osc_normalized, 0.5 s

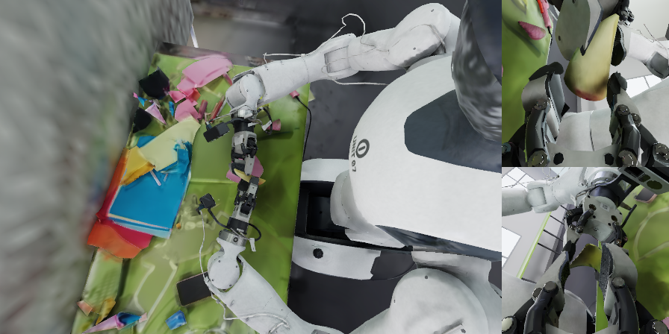R 350 13 180, -14 99 -3, 64 7 -77, 32. L 325 29 158, -17 -98 3, -23 7 97, 44. Camera 304 177 869, 4 -26 -97, -99 -14 0

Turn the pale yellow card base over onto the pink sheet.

[0.002, -0.003, -0.008, -0.005, -0.001, -0.005, 0.70, -0.008, -0.013, 0.015, -0.008, -0.007, -0.010, -0.04]
